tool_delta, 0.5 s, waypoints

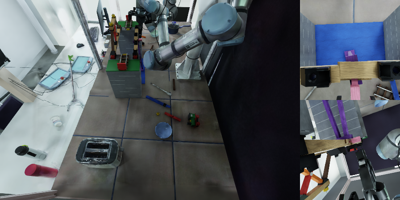R -69 556 1292, -25 -3 -97, 93 -28 -24, 44. L -79 609 1117, -7 100 0, 2 0 100, 44. Camera 1019, 1 82 57, 100 -1 0

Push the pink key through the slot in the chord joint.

R500500500500500500499 L506500503501500547540
